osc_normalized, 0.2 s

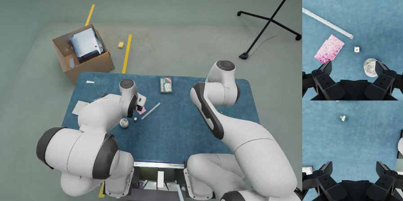R 333 -244 311, -1 -2 -100, -100 -3 1, 85. L 358 174 143, 1 1 -100, -96 28 -1, 85. Camera -84 26 1122, 47 3 -88, 4 -100 -2

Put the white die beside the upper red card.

[0.000, 0.000, 0.000, 0.000, 0.000, 0.000, -1.00, -0.004, 0.000, 0.002, -0.002, 0.004, -0.001, -0.99]
